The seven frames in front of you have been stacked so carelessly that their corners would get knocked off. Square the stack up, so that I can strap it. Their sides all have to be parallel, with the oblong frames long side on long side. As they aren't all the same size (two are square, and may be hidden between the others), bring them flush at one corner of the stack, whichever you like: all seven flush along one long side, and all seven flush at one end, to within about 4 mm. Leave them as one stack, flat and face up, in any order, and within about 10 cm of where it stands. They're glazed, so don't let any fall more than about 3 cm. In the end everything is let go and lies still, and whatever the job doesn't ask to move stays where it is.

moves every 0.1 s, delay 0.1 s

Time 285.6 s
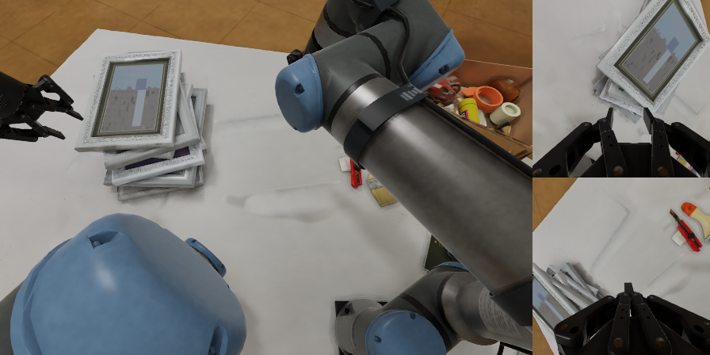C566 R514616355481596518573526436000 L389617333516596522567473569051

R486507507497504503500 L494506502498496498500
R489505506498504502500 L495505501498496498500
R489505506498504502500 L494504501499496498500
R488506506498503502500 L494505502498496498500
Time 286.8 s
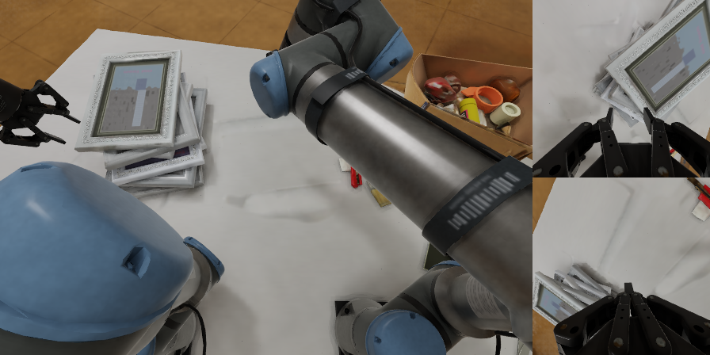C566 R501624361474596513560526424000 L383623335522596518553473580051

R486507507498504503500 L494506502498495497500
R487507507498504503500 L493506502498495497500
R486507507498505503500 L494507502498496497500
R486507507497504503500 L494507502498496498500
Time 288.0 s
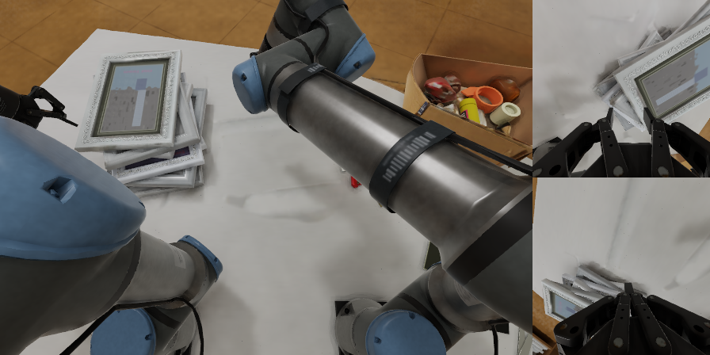C566 R488631368466594509546525415000 L377630336529595514537475589051

R486507507497504503500 L493506503498496497500
R489505506498503502500 L495505502499497498500
R489506506498503502500 L495505501499497498500
R488506506498504502500 L495506502498496498500
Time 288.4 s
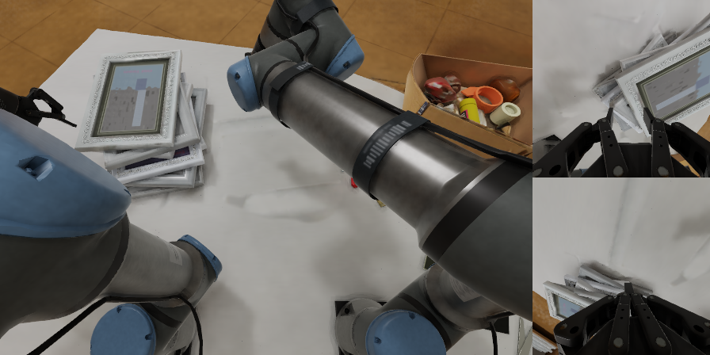C566 R483633371464593508541523412000 L375632337531594514532476592051

R486507507497504503500 L493507502498495497500
R486507507498504503500 L494507502498495497500
R486507507498504503500 L493507502498495497500
R486508507498505503500 L494507502498496497500
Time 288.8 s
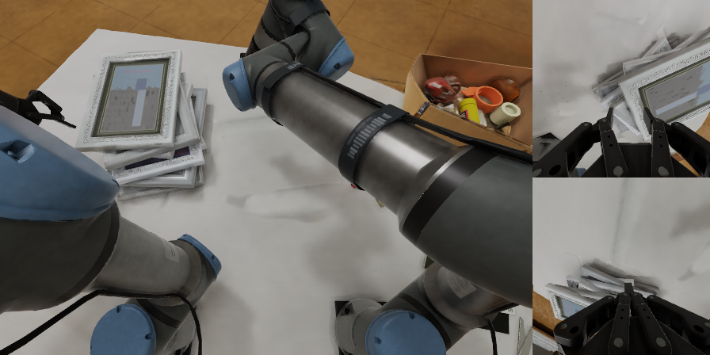C566 R479636373461592507536522409000 L373635338533593513526477594051

R486507507497504503500 L493507502498496497500
R489506505498503502500 L495505502498497498500
R489505505498503502500 L495505502498496498500
R488506506498504502500 L495505502498496498500
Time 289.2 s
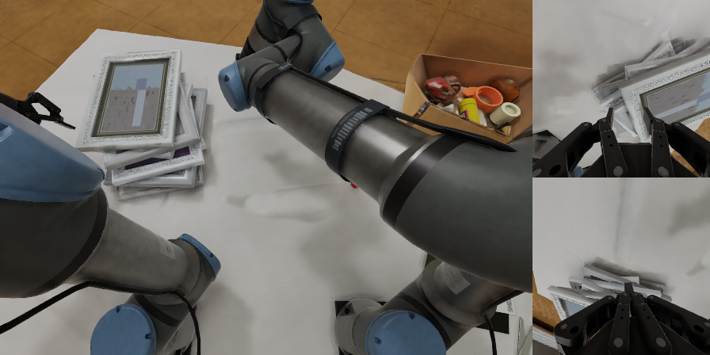C566 R474638375459591506530520407000 L371637339536593512521479595051

R486508507497504503500 L494507502498495497500
R486507507497504503500 L493507502498495497500
R486507507497504503500 L494507502498495497500
R486507507498504503500 L494506502498496497500
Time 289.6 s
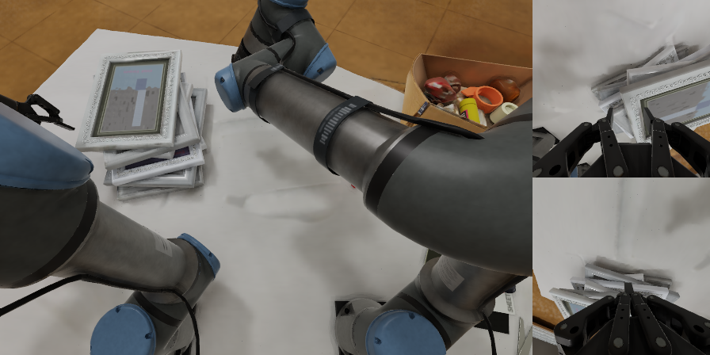C566 R470640377456590505525518405000 L369640339538592512515481597051

R486508507498504503500 L494507502498496497500
R489506505498503502500 L495505502498497498500
R489506506498503502500 L495506502498496498500
R488506506498503502500 L494505502498496498500
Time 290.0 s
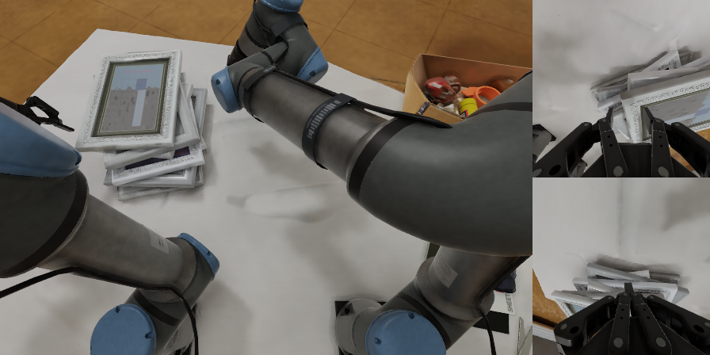C566 R465643380453588505520516403000 L367642340540591512510483598051

R486508507498504503500 L494507502498495497500
R486507507497504503500 L494507503498496497500
R486507507497504503500 L494507503498496497500
R486507507497504503500 L494507503498496497500
